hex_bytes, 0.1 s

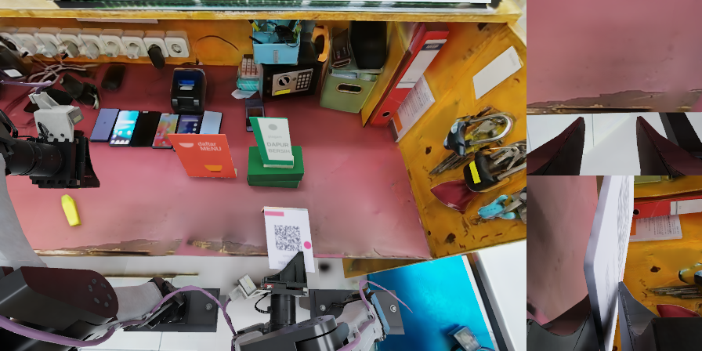R 91 613 82, 6 7 100, 15 -99 6, 10. L -384 463 220, 0 91 42, 100 0 -1, 34. Camera 694, 1 89 45, 100 -1 0

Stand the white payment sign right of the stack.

7F983D8367E1760939FFF800800800800800800999
